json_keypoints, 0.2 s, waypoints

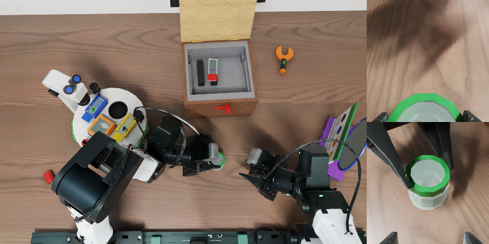R 190 -126 91, 40 72 -57, 88 -48 0, 38. L 228 -49 48, 0 -89 -45, -100 -1 2, 44. Camera 19 23 914, 35 2 -94, 0 -100 -2
{"right": {"points": [142.8, -212.2, 160.0, 164.9, -112.3, 90.9, 215.7, -140.2, 91.1]}, "left": {"points": [228.1, 58.3, 102.1, 196.0, -49.1, 48.6, 260.1, -48.6, 47.6]}}

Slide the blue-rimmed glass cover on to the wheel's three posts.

{"right": {"points": [143.0, -212.0, 160.1, 165.0, -112.1, 91.0, 215.8, -140.0, 91.3]}, "left": {"points": [226.6, 59.1, 98.5, 198.1, -48.0, 44.1, 256.3, -47.1, 42.9]}}
